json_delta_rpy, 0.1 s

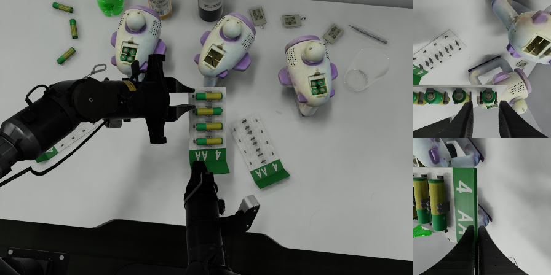R 229 -2 130, 88 17 -45, -47 11 -88, 1. L 339 35 204, 36 -59 -72, 92 11 37, 21. Camera 101 -30 863, 25 3 -97, 12 -99 0

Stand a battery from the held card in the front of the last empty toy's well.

{"right": {"grip": 0.00}, "left": {"position": {"x": 2.1, "y": -3.0, "z": -2.9}, "grip": 0.21}}
